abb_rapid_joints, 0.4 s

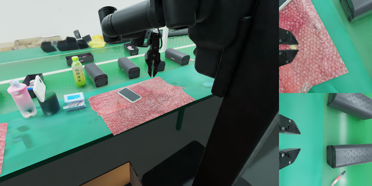R joints -59 -104 83 -143 -115 20 -45, 333 -346 163, 50 -2 -87, -4 -100 0, 32. L joints -76 27 -94 -95 152 48 77, 351 38 87, 0 2 -100, -48 -88 -2, 12. Camera -377 595 552, 70 -45 -55, -54 -84 0
T_ROB_R: MoveAbsJ [-58.7,-104.2,82.7,-143.2,-114.6,20.4,-44.6], vmax, fine, tool0;
T_ROB_R: g_MoveTo 31.9;
T_ROB_L: MoveAbsJ [-75.8,26.7,-94.4,-94.9,152.1,48.4,77.3], vmax, fine, tool0;
T_ROB_L: g_MoveTo 12.1;

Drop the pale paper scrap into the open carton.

T_ROB_R: g_MoveTo 32.4;
T_ROB_L: MoveAbsJ [-78.5,36.5,-97.3,-105.0,152.0,45.7,76.5], vmax, fine, tool0;
T_ROB_L: g_MoveTo 0.0;
